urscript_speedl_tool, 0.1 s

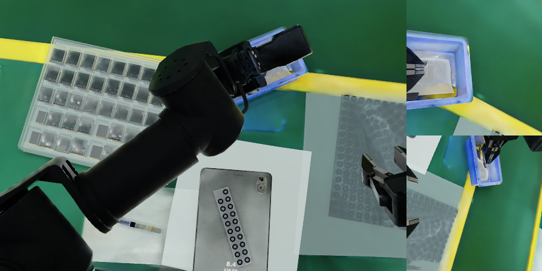R 274 757 133, -15 77 63, 97 0 23, 44. L 96 859 324, 37 84 39, 39 24 -89, 2. Camera 912, 0 97 22, 100 0 0

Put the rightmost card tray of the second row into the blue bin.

speedl(in_tool([0.000, 0.000, 0.000, 0.00, 0.00, 0.00]), a=5) # right
rq_move(150) # right
speedl(in_tool([0.000, 0.000, 0.000, 0.00, 0.00, 0.00]), a=5) # left
rq_move(160) # left
